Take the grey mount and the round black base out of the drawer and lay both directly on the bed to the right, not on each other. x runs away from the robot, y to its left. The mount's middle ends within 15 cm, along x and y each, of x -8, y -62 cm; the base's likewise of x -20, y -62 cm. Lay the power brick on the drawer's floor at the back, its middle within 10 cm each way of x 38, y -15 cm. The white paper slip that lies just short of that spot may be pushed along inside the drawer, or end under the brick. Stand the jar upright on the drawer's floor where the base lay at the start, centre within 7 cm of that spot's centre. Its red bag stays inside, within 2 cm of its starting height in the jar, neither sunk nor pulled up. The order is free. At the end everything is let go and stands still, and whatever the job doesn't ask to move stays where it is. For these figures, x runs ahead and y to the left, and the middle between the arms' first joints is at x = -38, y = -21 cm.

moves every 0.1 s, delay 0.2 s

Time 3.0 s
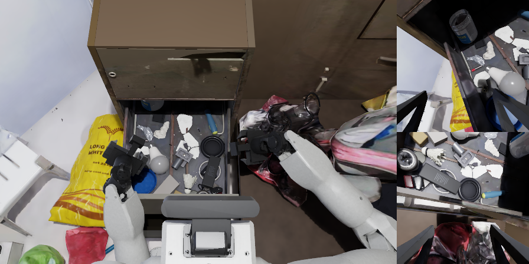C567 R540791361455588516479472594070e642770281 L444786359498564577585542468090e468813231

R444498505487447472500e440462620
R446504504487445473500e439460615
R449514502487444476500e441462605
R452524499487444479500e442464595
R458535497488445484494e447468582
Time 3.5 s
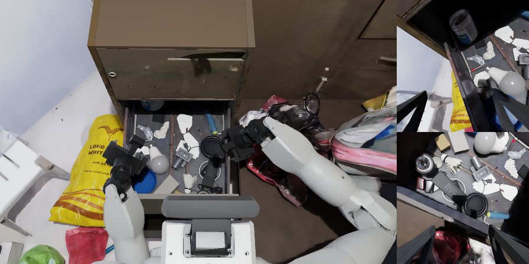C567 R528793360463593496450483585070e633768299 L444786359498564577585542468090e468813231

R463542495488448488494e452472570
R473539497490456491500e461472557
R480537498492464495500e469476545
R486532499494472498500e477480533
R492524501495482500500e484485522
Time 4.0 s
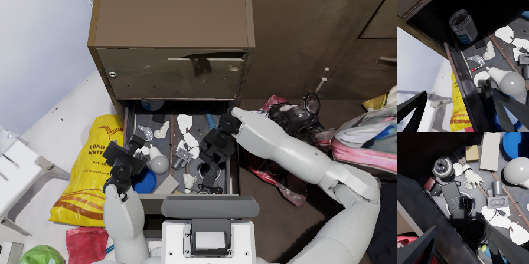C567 R516806356480593470414498551064e622763316 L444786359498564577585542468090e468813231

R497510504498493500500
R500505505499497500500
R501509500499496500500e499489507
R500510499498497501500e500486509
R502506501499497500500
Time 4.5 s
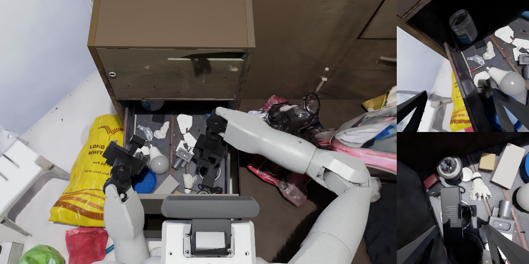C567 R513814354486591461406500534064e615758324 L444786359498564577585542468090e468813231

R501502506500497500500
R501506501499497500500
R499507499499497500500e498489508
R501505500e500485508
R504500504
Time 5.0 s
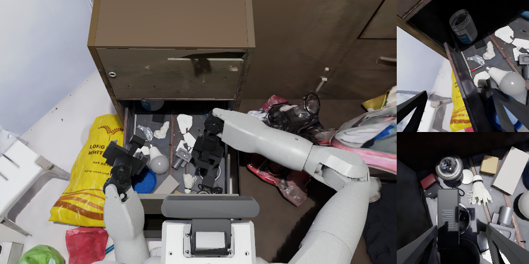C567 R511818353487590458404499528064e614755327 L444786359498564577585542468090e468813231

R502494508
R504499503
R504501501
R504501501
R502501501
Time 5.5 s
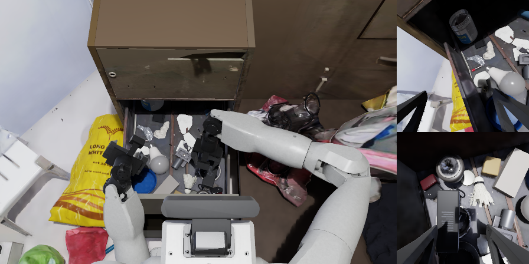C567 R512819353488590458404500527064e613752329 L444786359498564577585542468090e468813231

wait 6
R503504498498498498500
R506507496497496496500
R511515493496493491500
R513521488494490488500
R509529489494492490500e481503509
R504533493496494493500e482507506
R502524496498496495500
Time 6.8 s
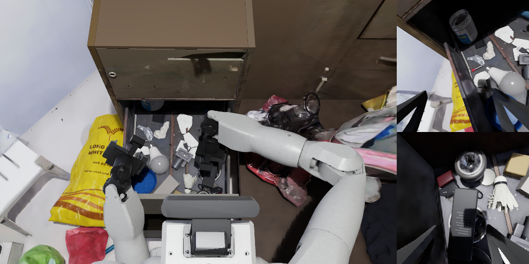C567 R519826351507587451403516515064e610753330 L444786359498564577585542468090e468813231

R500519498
R499520499
R501516500
R500510498
R498505497500500500469
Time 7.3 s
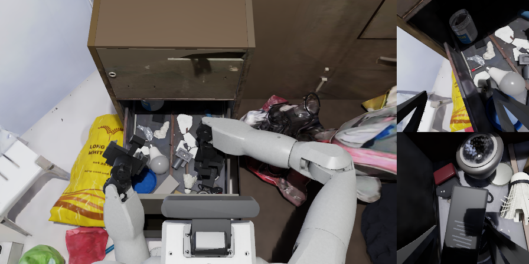C567 R520836351512586450403521512063e605756331 L444786359498564577585542468090e468813231

R498502498500500501469
R499501499500500500482
R499501498500500500483
R498501498500500500483
R499501498500500500483
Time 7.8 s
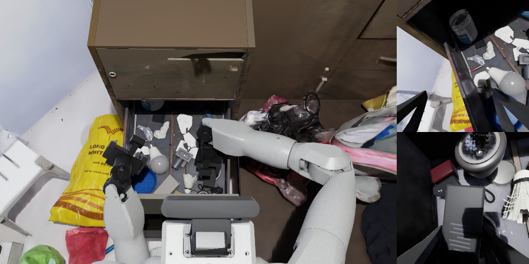C567 R519837350512586450403520512050e605756331 L444786359498564577585542468090e468813231

R496492499
R493483499
R494470500
R496460499
R496469505
R500486507
R501497501
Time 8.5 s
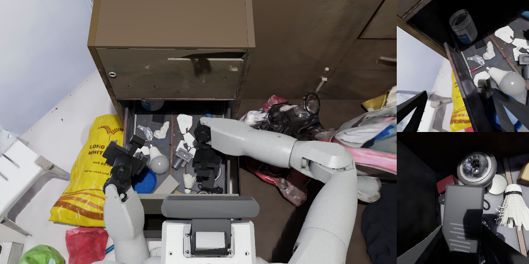C567 R517827349512586450403520511049e605754332 L444786359498564577585542468090e468813231

hold
hold
hold
R499498501
R499498502
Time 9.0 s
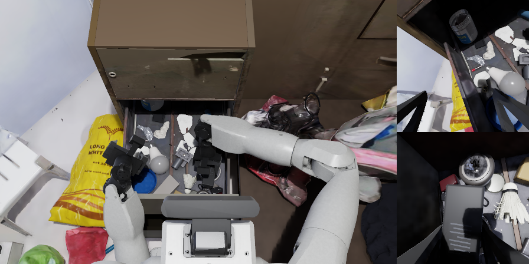C567 R518827348512585449403521511049e606753333 L444786359498564577585542468090e468813231

R499498502
R499498501
hold
hold
hold
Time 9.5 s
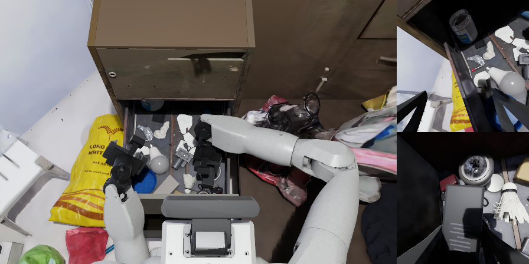C567 R518827349512585449403521511049e606752332 L444786359498564577585542468090e468813231

R499500501500502501490
R498499501501503502490
R495499503503507503490
R495499504504511503490
R492498504505515505490
R491497505505517506490
R492497505505517506490
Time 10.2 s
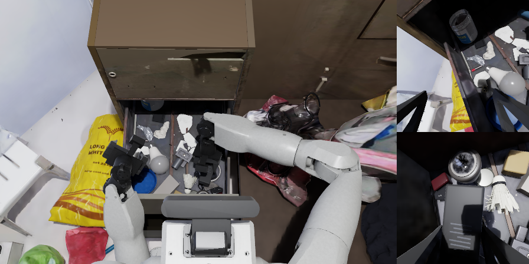C567 R514825351500588453405515528049e610753331 L444786359498564577585542468090e468813231

R493498505506517506490
R493499506505518505490
R493499506503518504490
R494500508502519503490
R493500509501519503490
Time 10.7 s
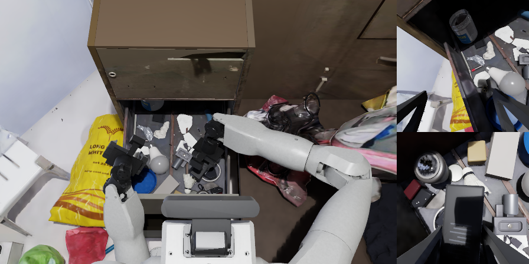C567 R510824356478591465419503558049e616754326 L444786359498564577585542468090e468813231

R494501509500519502490e504513489
R494502510499519501490e503514489
R494503510499520501490
R495505507499519501490
R494503510500519502490
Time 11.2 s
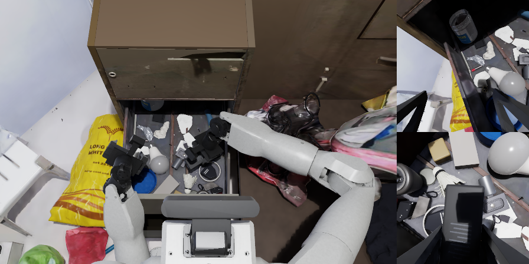C567 R506823362465591477445500583049e618758322 L444786359498564577585542468090e468813231

R494502510499519502490
R494501511499520501490
R494502509499519501490
R493502509500519501490
R493503508499519501490
